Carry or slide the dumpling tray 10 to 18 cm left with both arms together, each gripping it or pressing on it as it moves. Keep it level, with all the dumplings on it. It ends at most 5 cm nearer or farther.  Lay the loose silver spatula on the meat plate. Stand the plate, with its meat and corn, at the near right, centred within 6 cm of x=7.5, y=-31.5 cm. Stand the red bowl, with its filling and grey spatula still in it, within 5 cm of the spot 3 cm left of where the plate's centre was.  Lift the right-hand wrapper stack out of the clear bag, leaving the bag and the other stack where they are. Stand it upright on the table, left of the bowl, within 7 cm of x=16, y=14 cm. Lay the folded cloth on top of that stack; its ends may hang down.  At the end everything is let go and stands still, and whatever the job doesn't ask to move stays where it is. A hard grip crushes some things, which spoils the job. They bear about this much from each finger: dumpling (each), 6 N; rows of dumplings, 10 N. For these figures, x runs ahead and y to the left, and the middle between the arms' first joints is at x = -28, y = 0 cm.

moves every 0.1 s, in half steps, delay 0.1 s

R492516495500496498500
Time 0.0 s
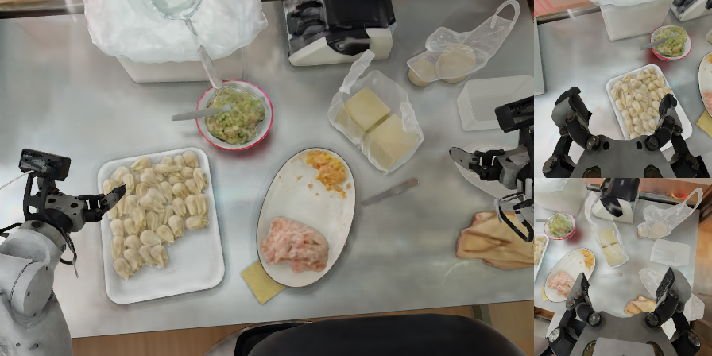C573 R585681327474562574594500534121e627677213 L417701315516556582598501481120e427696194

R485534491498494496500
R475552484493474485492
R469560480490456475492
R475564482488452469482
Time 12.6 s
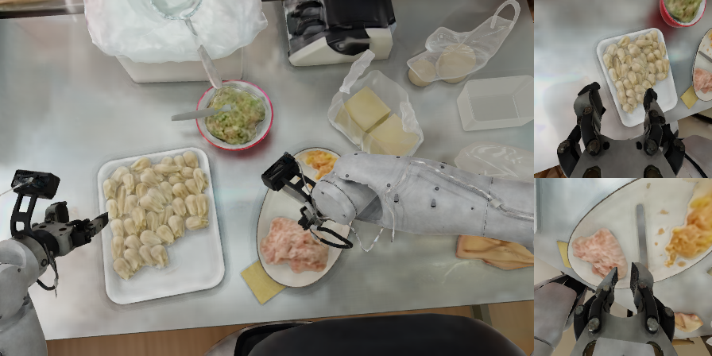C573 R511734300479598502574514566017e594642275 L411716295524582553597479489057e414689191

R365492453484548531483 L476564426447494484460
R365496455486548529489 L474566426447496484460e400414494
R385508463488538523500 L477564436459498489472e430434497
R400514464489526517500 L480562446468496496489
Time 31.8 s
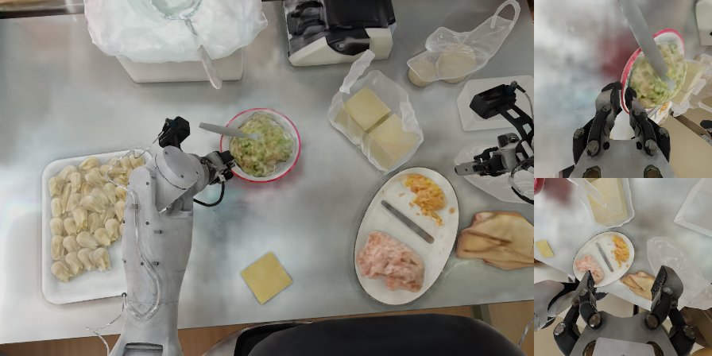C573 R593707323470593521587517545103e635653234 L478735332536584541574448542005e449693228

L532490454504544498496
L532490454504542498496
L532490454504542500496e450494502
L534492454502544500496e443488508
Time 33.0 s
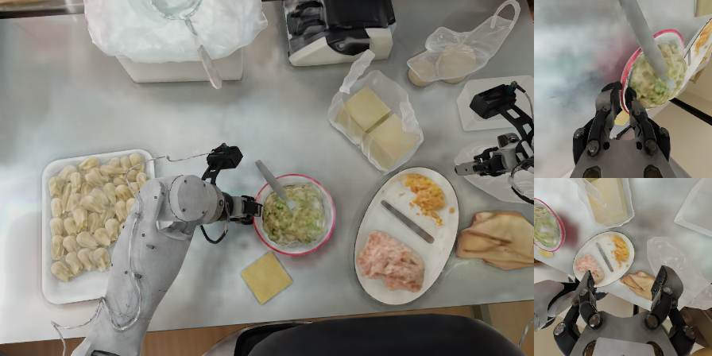C573 R593707323470593521587517545103e635653234 L493740308554583513584447491005e431692226

L502506500500500500518e477488508
L500504498500500500514e475490508
L496502502
L500498504
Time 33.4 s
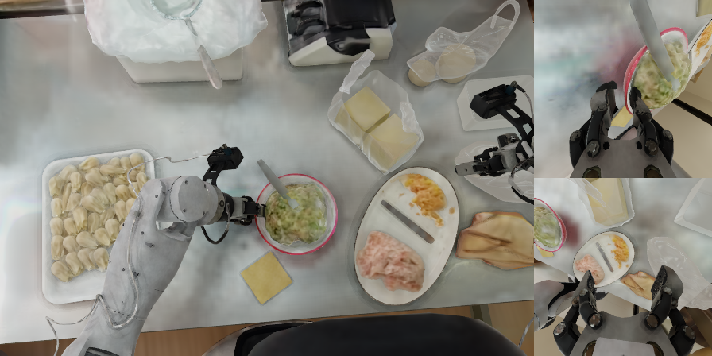C573 R593707323470593521587517545103e635653234 L494741308554583513584447491021e429691227

L500498504
hold
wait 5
R494502506 L488482497
R487506509 L476464494
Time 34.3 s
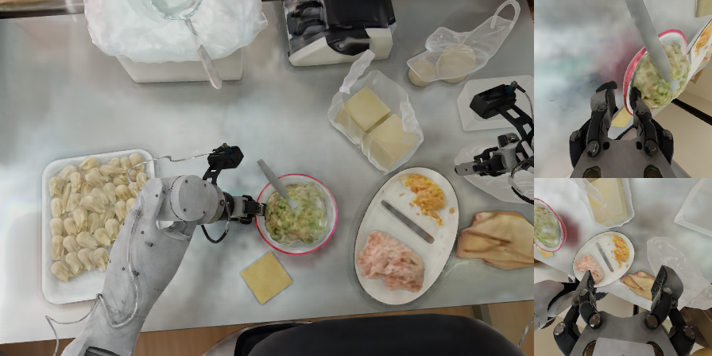C573 R593707323471593521587517545103e634653235 L493740308554583513584447491021e428690227

R468514522500494496500 L446446492504498504500
R455520533501490492500 L425440488506496506500e419470484
R434526543501484490500e461514563 L393440484513492515500e394458466
R428530549501482488500e452508571 L367446484520488528500
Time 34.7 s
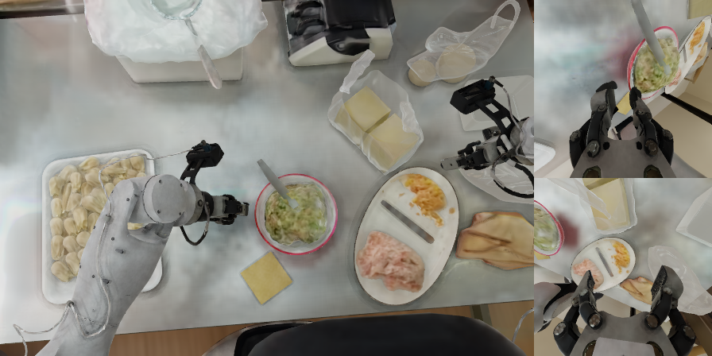C573 R587711328474594520586513550103e630657241 L481730306551584517586450492021e418687223

R428532555503480486500 L361448477522488530500
R426532554503480486500 L361452477522486528500
R432534547501482486500 L359456477522486528506e410428425
R437532541501484488500e443494556 L359458477522486530506e416418423
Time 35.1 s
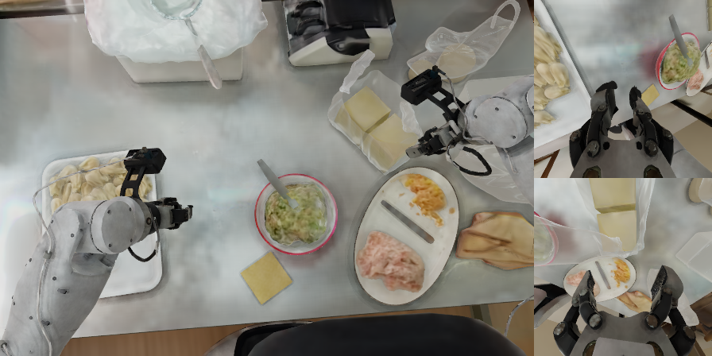C573 R573718338481596518579504561103e619659254 L454720303532589534595468494022e399677211

R451528532500490494500e459486543 L355460477522486532506
R464522527500494496500 L360460475520486530500
R480518519 L358464473520486528500
R487514511 L358464473520486528500
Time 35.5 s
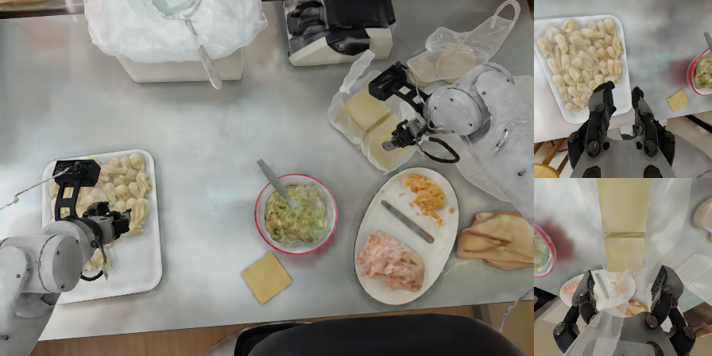C573 R565724344484597517575500566103e611659262 L425711299509586551599489501028e387662196

R496506506 L372474472512490521500
R498502502e506484504 L386478475507494515500
Re508480505 L417488483504494506500
R506498502 L445496488
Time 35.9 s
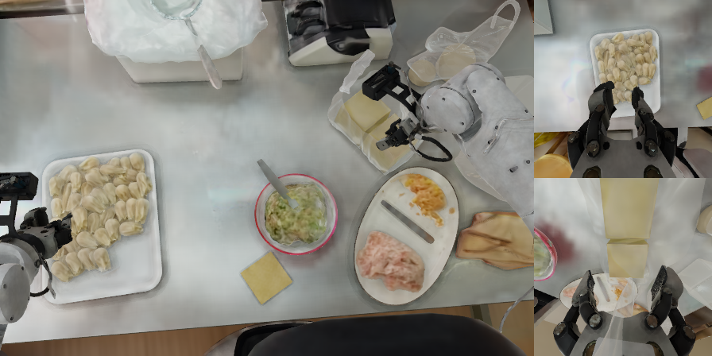C573 R563725345484597517575501567103e609658264 L401705296495581558600501506028e385654182

L476500494
L490500497
hold
hold
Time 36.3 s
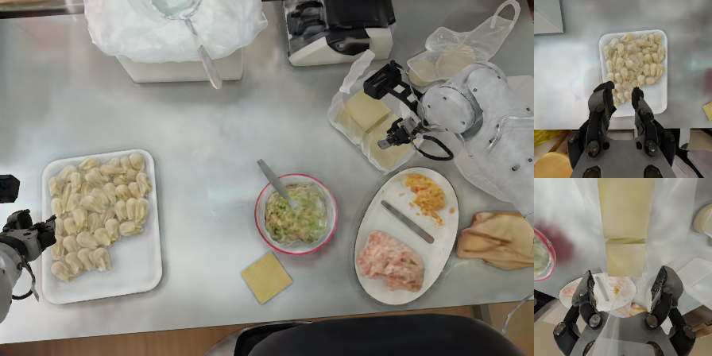C573 R563725345484597518575500566103e610657264 L396704295494581559600502508028e386655180

hold
hold
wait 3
R500518500500498500500
R502538502500496500500
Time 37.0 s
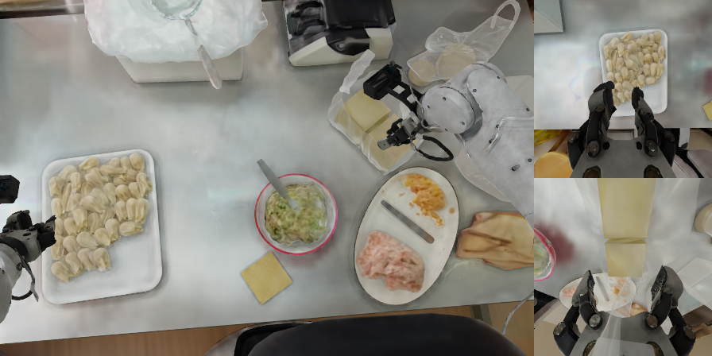C573 R563725345484597518575500566103e609657264 L396704295494581558600502508028e386655180

R500552498
R498556498
R498548498
R498540496
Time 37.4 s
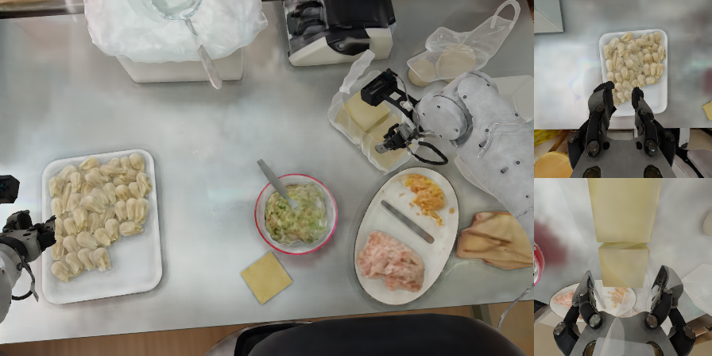C573 R564734346484597518574500567103e608659264 L396704295494581558600502508028e386655180

R498522496500498500460
R496510496500498500460
R498504498500498500468
R498504498500498500484
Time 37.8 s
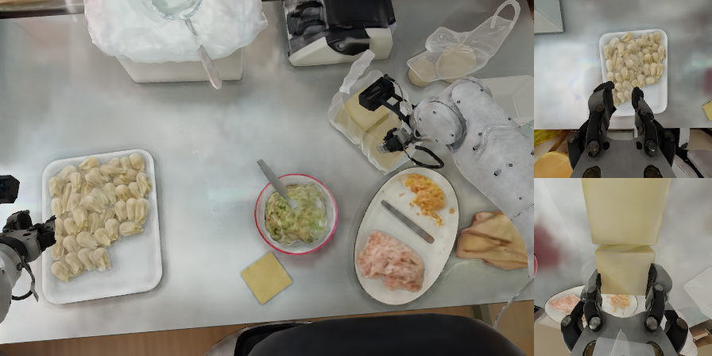C573 R564737346484597518574500567075e607661264 L396704295494581558600502508028e386655180

R498504498500498500487
R498504498500500500488
R498504498500500500488
R498504498
R500502498
R500502498
R498484498
R498464498
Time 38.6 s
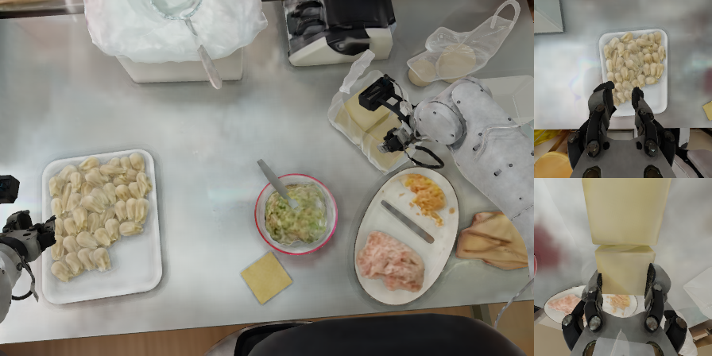C573 R564737346484597518574500568073e607660264 L396704294494581558600502508028e386655180

R498434500
R495410508
R486396495
R478392478
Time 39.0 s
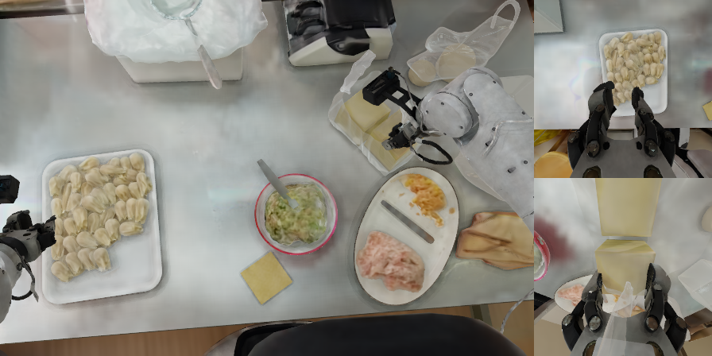C573 R564727344485597516574500567073e610657264 L396704294494581558600502508028e386655180

R445396458502494500490
R418404447504490500490e514458505
R390426441504476502490e499460516
R388442441504466500490
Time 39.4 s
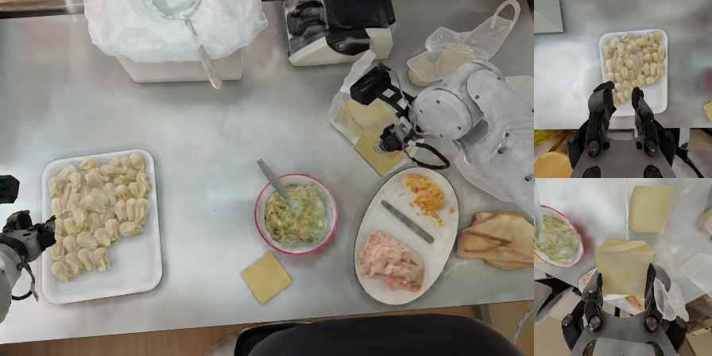C573 R552709334484597515571501570073e612652264 L396704294494581558600502508028e386655180

R378462442502462500490
R370472444502460502490
R368486446502462502490e445480538
R370492446502462500490e437474539
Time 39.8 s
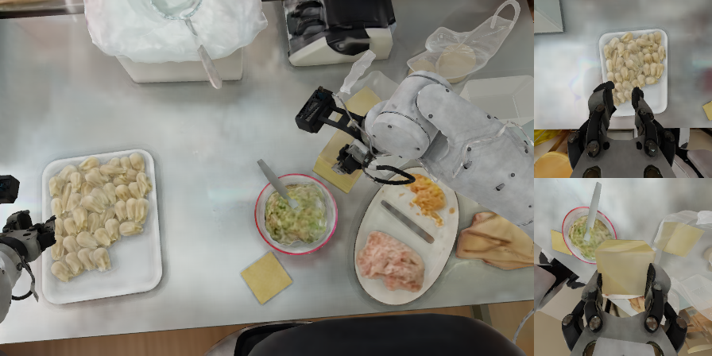C573 R526704321479597510549501587073e603649270 L396704294494581558600502508028e386655180

R371500452502462500490
R369506454502462500490
R369518458502462500490
R369526460502462502490e400486526
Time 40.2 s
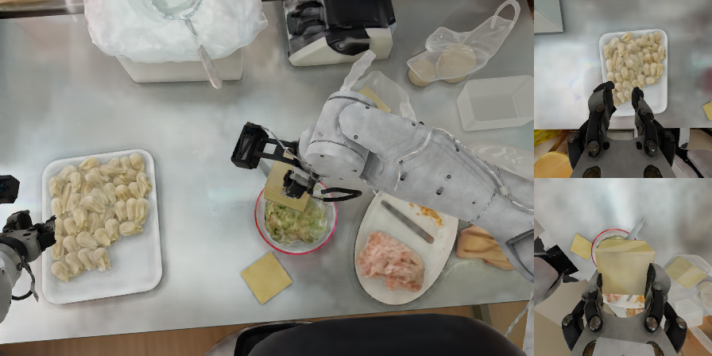C573 R504706312478597506527500596073e590647276 L396704294494581558600502508028e386655180

R372540464500464502490e394486518
R380546471502464498490
R387562481502466498490
R391578485500468500490
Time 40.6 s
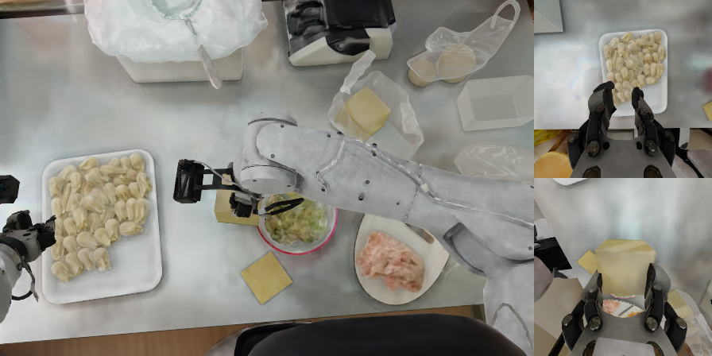C573 R479715305477597501501499600073e569647279 L396704294494581558600502508028e386655180

R424586500498482500490
R449584510
R479566512
R490544505
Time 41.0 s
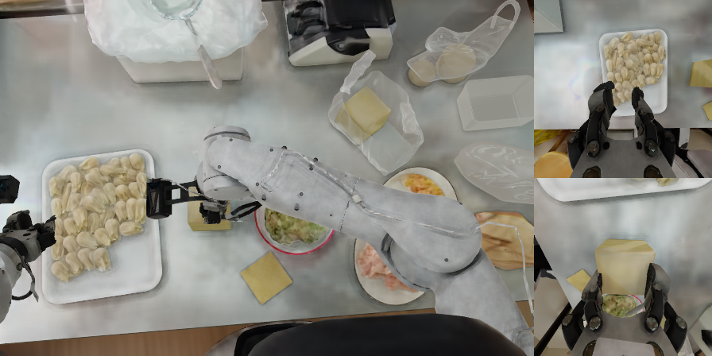C573 R466731306477597498490500599073e551653275 L396704294494581558600502508028e386655180

R494528502
R496522500
R496510498500500500528
R496502500500500500528
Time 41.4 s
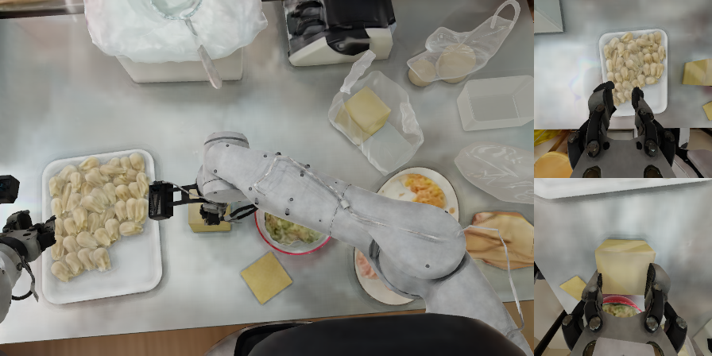C573 R465737306477597498490500600075e548655273 L396704294494581558600502508028e386655180

R496502498500500500521
R498500498500500500505
hold
hold
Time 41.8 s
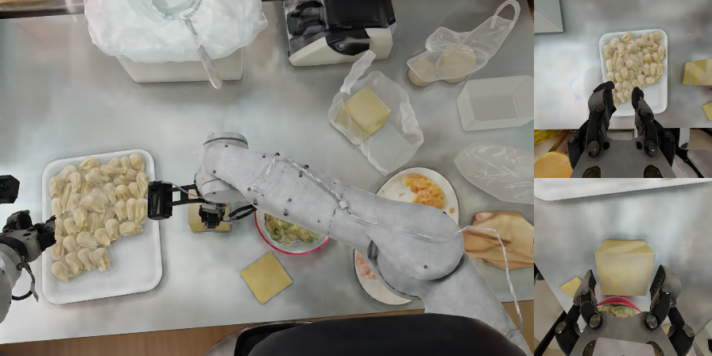C573 R465738306477597498491500600099e548655273 L396704294494581558600502508028e386655180

R500480498
R500460500
R506438502
R514430501
R553446494504502500500
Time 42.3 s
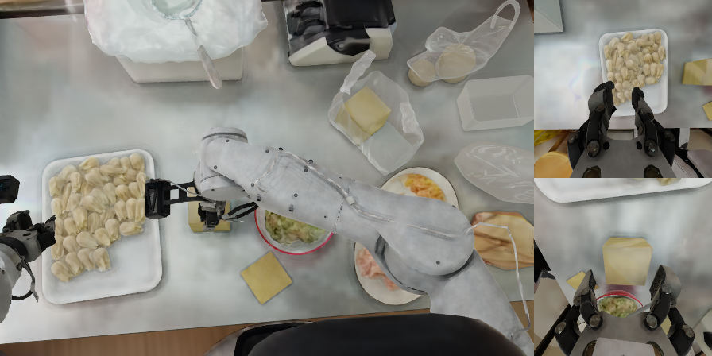C573 R466728305477597497491501600099e554652275 L396704294494581558600502508028e386655180

R587464489504504498500
R624484482506506494492
R636488477511508493492
R645496473511508491484
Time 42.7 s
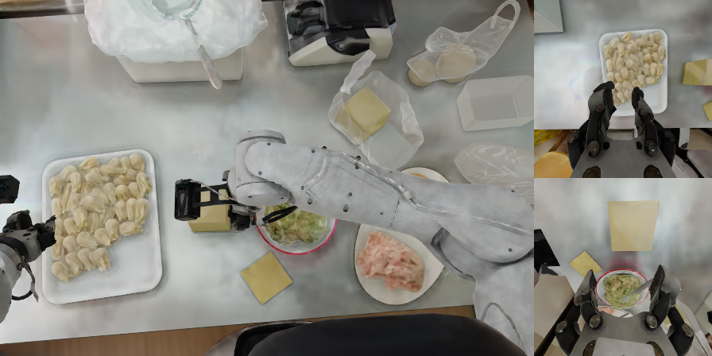C573 R484724303479598502495497600095e572650278 L396704294494581558600502508028e386655180

R645500471511508491489
R645504473511510491483
R645506471509510491488
R645508471509510493483
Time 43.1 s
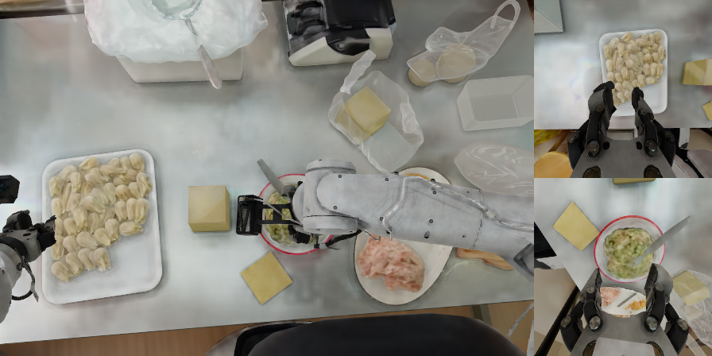C573 R513725298486598511501489599076e598648273 L396704294494581558600502508028e386655180

R645508473511512493489
R643510471511512491483e606476424
R643510471509512491488e599476413
R643512471509512491483
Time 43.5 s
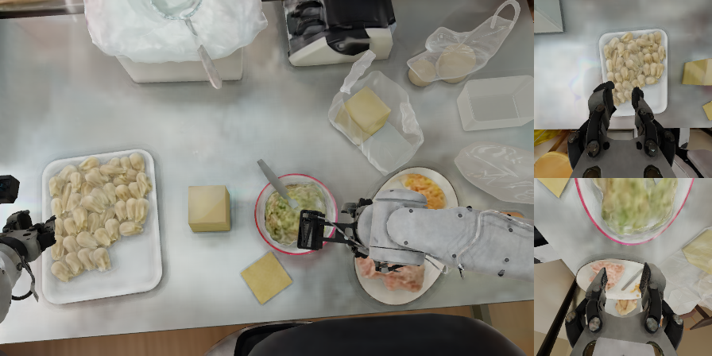C573 R542727293493598519508482598056e620645259 L396704294494581558600502508028e386655180

R643514471511512491489
R643516469509510493484
R643518467507512492489
R645520469509514491491
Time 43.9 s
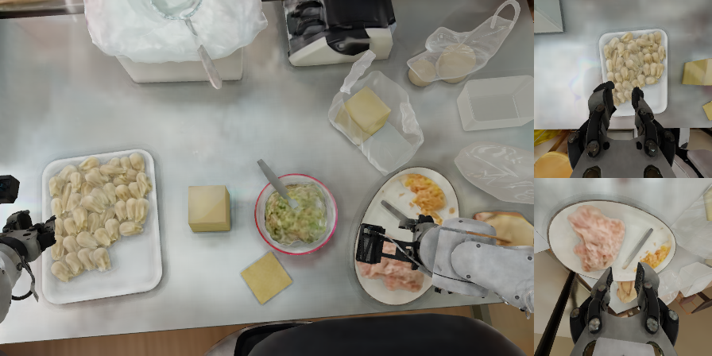C573 R575730288502596528515472595034e637640233 L396704294494581558600502508028e386655180

R643522467509512491500
R643524465507512492500
R643526465507514492500
R631528470504510494500
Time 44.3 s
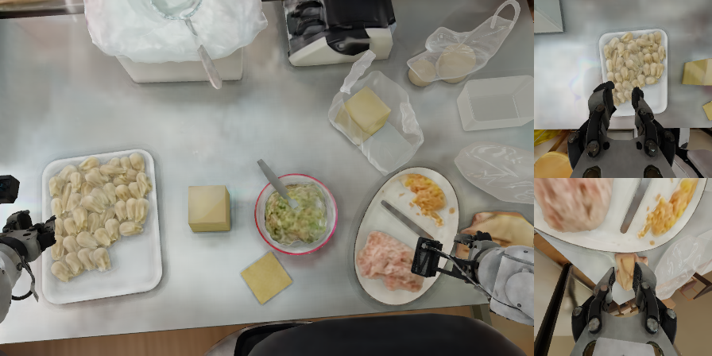C573 R599734284508594534519466592031e642636213 L396704294494581558600502508028e386655180

R614530473e498466446
R580526482e498474476
R553522486
R521512492
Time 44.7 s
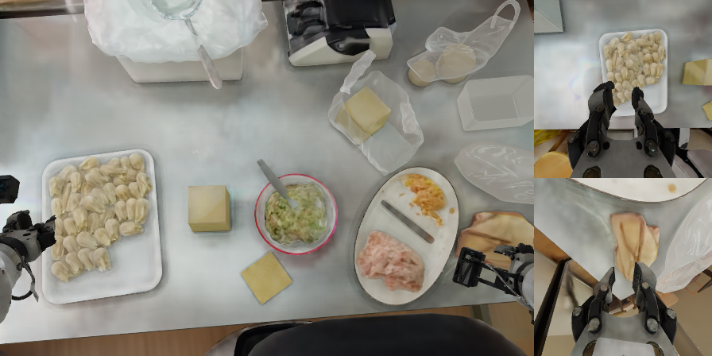C573 R618739280510593535521464591031e642631202 L396704294494581558600502508028e386655180

R510506495
hold
hold
hold
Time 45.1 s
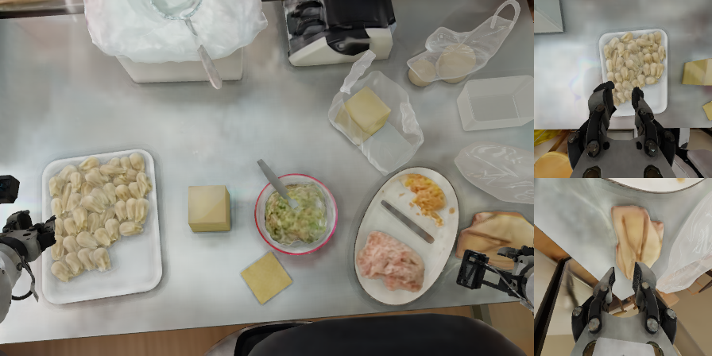C573 R620740279511593534521464591031e642631202 L396704294494581558600502508028e386655180

hold
R504518500500498500500
R504534500500496500500
R504544500
R502544500498496500500
R502538504
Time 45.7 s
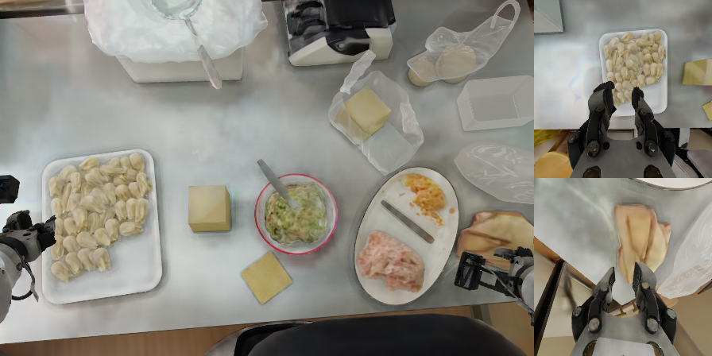C573 R620746279510593535519464591031e643633205 L396704294494581558600502508028e386655180

R503530508
R503516516
R505506518
R503500512500500500469
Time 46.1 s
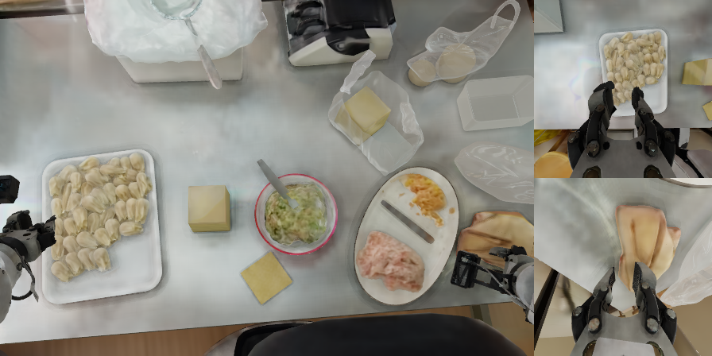C573 R621751281510594534518465592031e643635210 L396704294494581558600502508028e386655180

R501500508500500500469
R498500502500500500481
R498498502500500500492
R498498502502500500492
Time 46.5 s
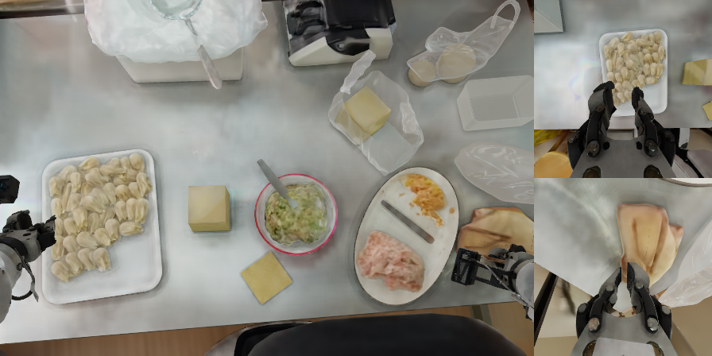C573 R622751282510594534518465592008e643635211 L396704294494581558600502508028e386655180

R498498502502500500492
hold
hold
R500480504
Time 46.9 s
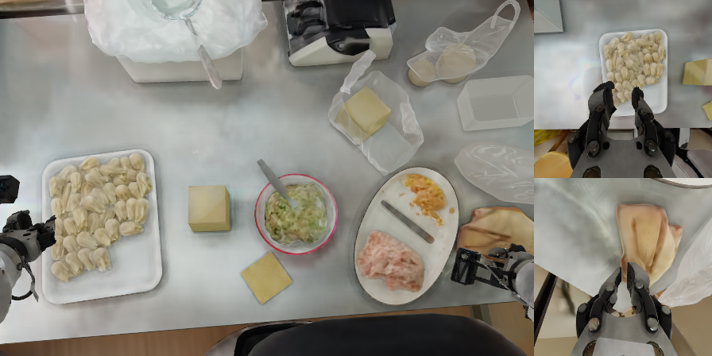C573 R621751282510593534518464592008e643635210 L396704294494581558600502508028e386655180

R499458508
R499430516
R499412518
R494398522
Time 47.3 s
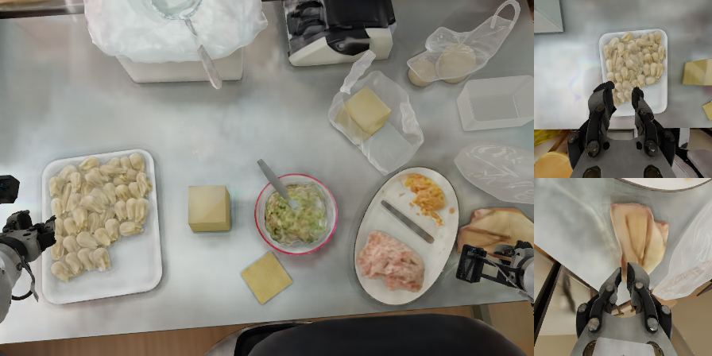C573 R621742283510594533518466592008e643633206 L396704294494581558600502508028e386655180

R492392521
R468382526
R446372530
R415382539506488500492e502498524
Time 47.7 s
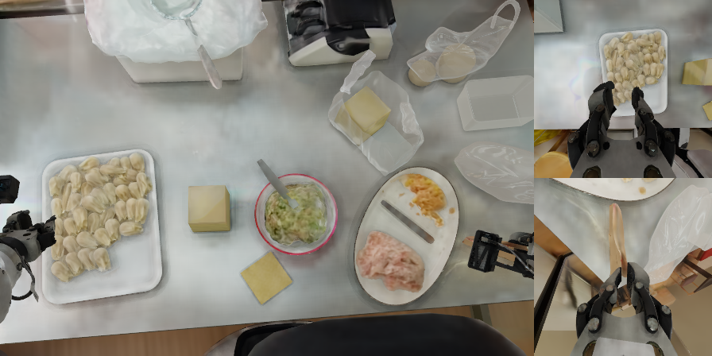C573 R617721286510594532519466592008e642631200 L396704294494581558600502508028e386655180

R400394546508478501492e504504548
R386416543506474500492
R378426547508474503492
R370436548508474503492
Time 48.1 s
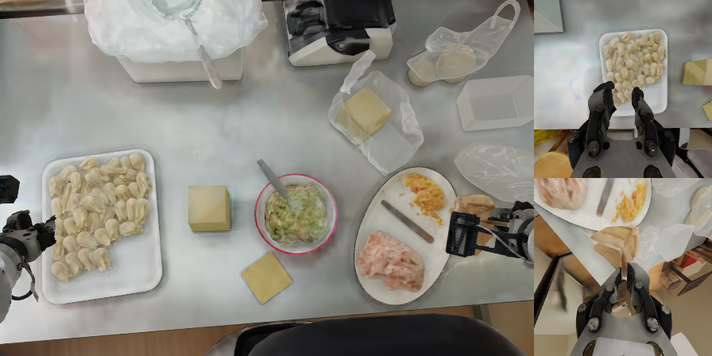C573 R597702293505593536507464593008e642633210 L396704294494581558600502508028e386655180

R368444548508474503492
R364452548508474503492
R366458548506476502492
R362464545506476502492
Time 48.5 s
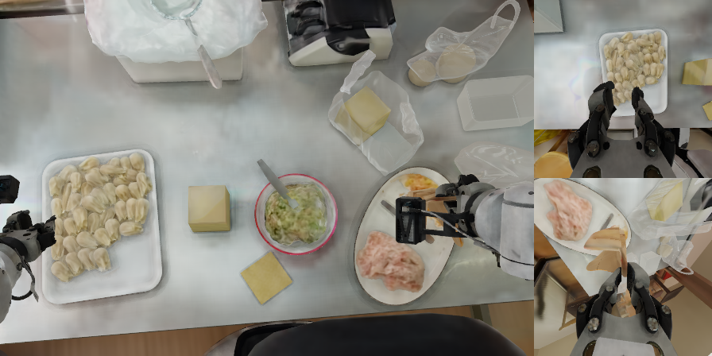C573 R571692302497592540491460591008e637638233 L396704294494581558600502508028e386655180

R360468545506476502492
R358476541506476502492
R360482541506476502492
R361488539504476500492
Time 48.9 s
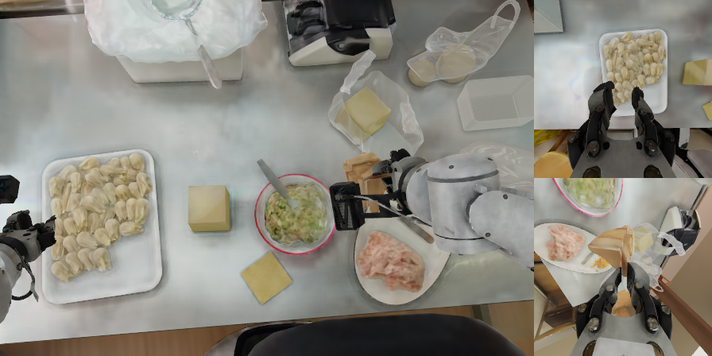C573 R540686312488590543475456586008e620640259 L396704294494581558600502508028e386655180

R361492537504476500492e399480580
R359498535504476502492e398474568
R361500535506476500492
R361508533506478500492
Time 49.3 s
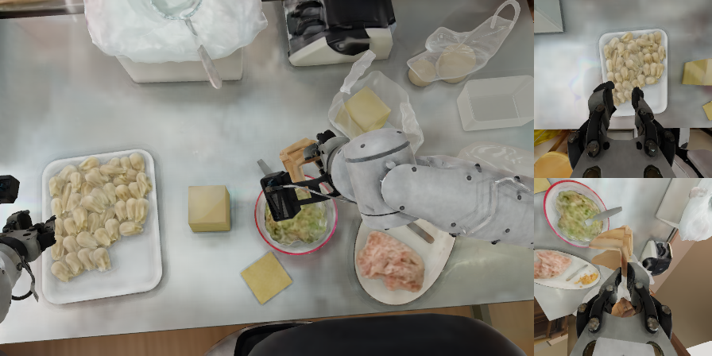C573 R515685318481588542463453580008e603638272 L396704294494581558600502508028e386655180

R357516527504478502492
R358526521502478500492e387490529
R360532519502476500492e386490519
R366538516506476500492
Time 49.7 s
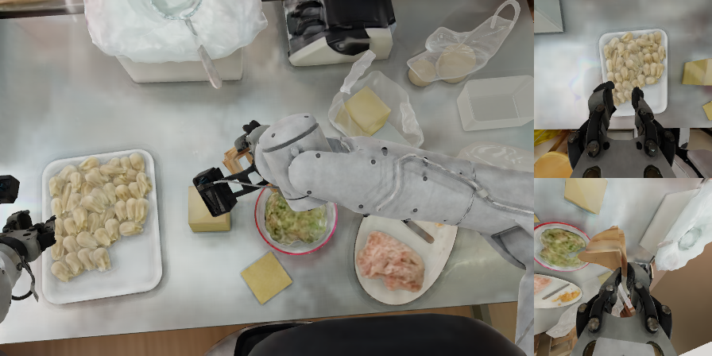C573 R483689324472587541448450570008e578638279 L396704294494581558600502508028e386655180

R369548510504478500492
R374572492502478500492
R381582485504480500492
R416590469502488502492
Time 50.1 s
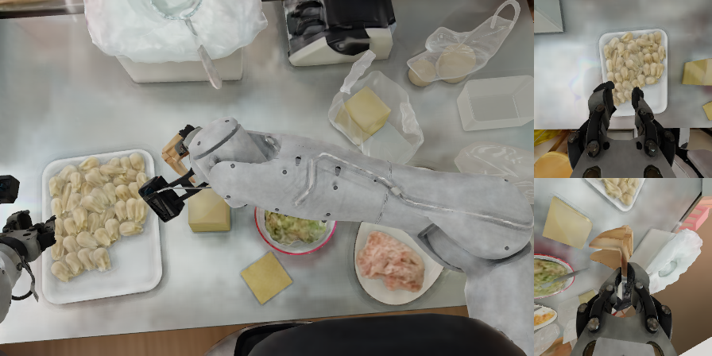C573 R460698325465585540440447560008e560641279 L396704294494581558600502508028e386655180

R445590460502496502492
R491580459511500511492e520542496
R522568454518500521492e566548503
R546556449520498522492
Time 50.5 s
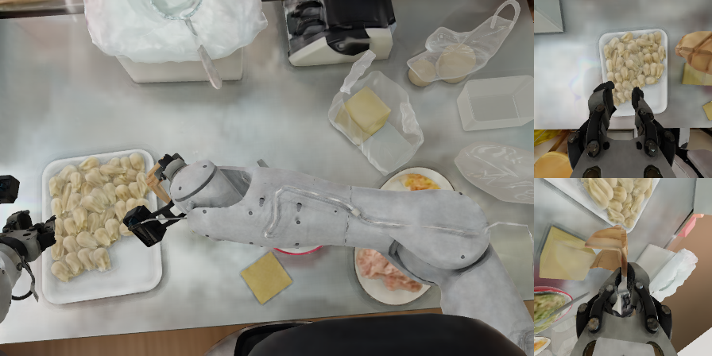C573 R451713319458579545442438554008e555649276 L396704294494581558600502508028e386655180

R547548443519498520492
R545538441517498519492
R547536441517498519492
R544530445515498517492
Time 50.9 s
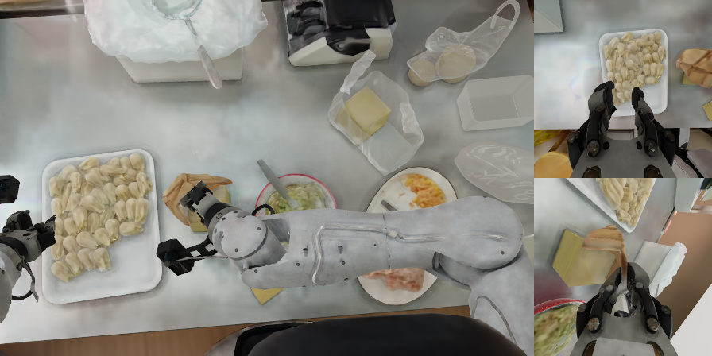C573 R460721310447563556453423543008e570658276 L396704294494581558600502508028e386655180

R542530445511498513492
R540526449509500511492
R542526449509500511492e542534477
R535522457507500509492e536530479
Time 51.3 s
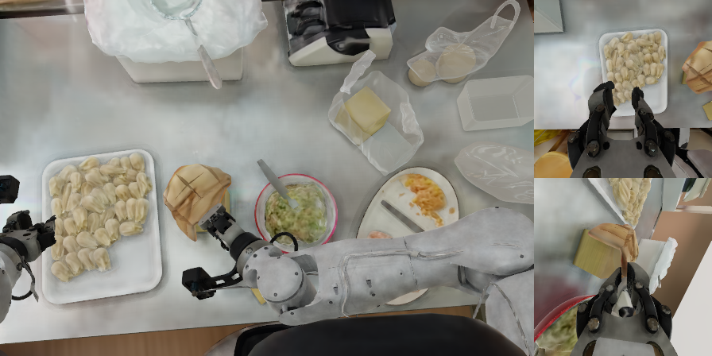C573 R468725301440552562461414534008e580663273 L396704294494581558600502508028e386655180

R529522464504500506492
R514512481
R507506492
hold
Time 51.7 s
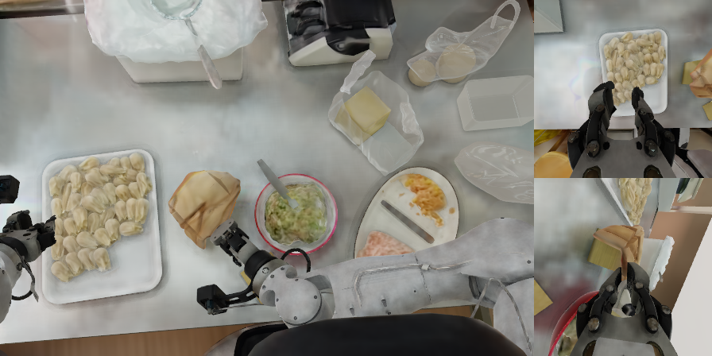C573 R472728296438548563464412532008e584667270 L396704294494581558600502508028e386655180

hold
hold
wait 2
R500500500500500500518
R500502500500500500518
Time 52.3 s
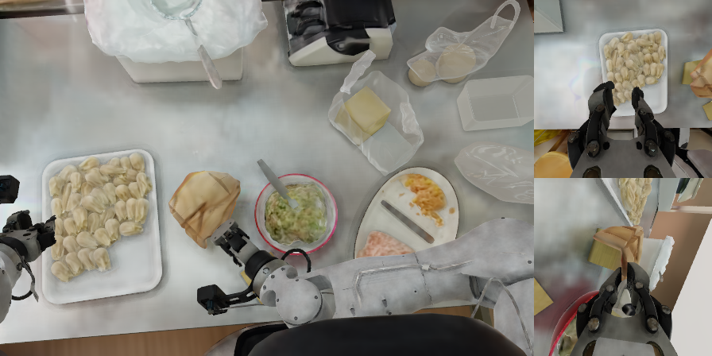C573 R472728296438547563464412532009e584667270 L396704294494581558600502508028e386655180

R500500498500500500519
R500500498500500500507
R515490485
R528480474
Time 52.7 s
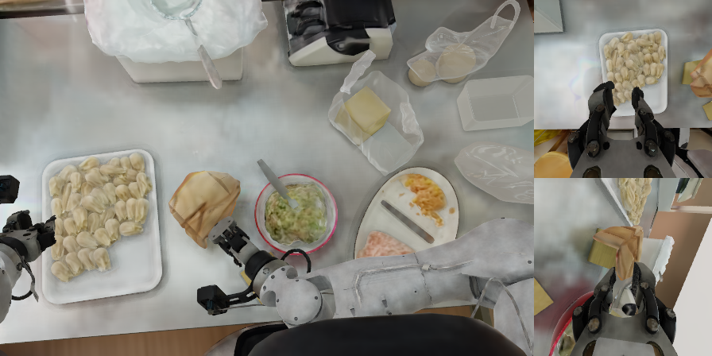C573 R473727295438547563465412532029e585667270 L396704294494581558600502508028e386655180

R551456466500500500508
R567438465500500500508
R577424470500498500515
R580418476500498500511
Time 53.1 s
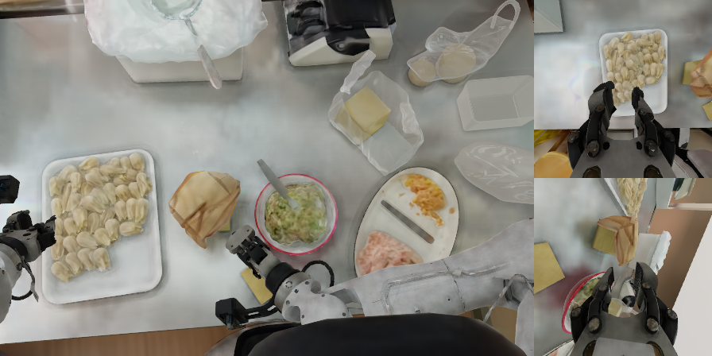C573 R483718289438548563465412532037e595663269 L396704294494581558600502508028e386655180

R561436487502500500510
R539458491502500500505e548482480
R518482495e523496486
R506494498
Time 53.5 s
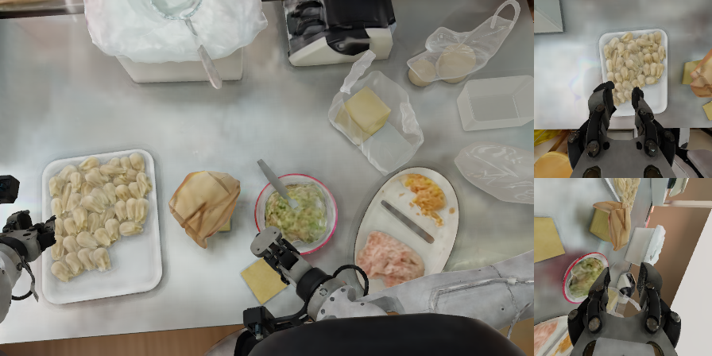C573 R495707286438547563465412531049e608656266 L396704294494581558600502508028e386655180

R498500498
hold
hold
hold
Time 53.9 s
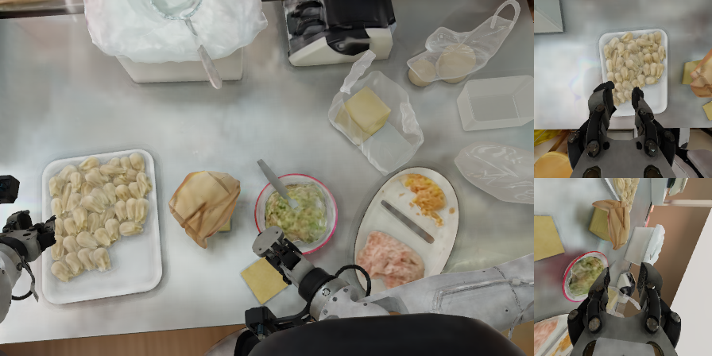C573 R495707286438547563465412531049e609656265 L396704294494581558600502508028e386655180

hold
hold
hold
hold
